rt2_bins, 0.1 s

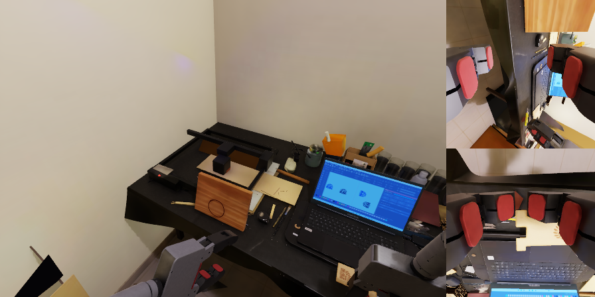R 389 -433 56, 12 -7 -99, 49 87 0, 3. L 529 1 101, 61 -55 -57, 43 -38 82, 106. Base. Camera 130 1 802, 83 0 -56, 0 -100 -1

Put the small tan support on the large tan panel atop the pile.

0 128 122 129 128 128 128 255 128 128 128 128 128 128 0 128 128 128
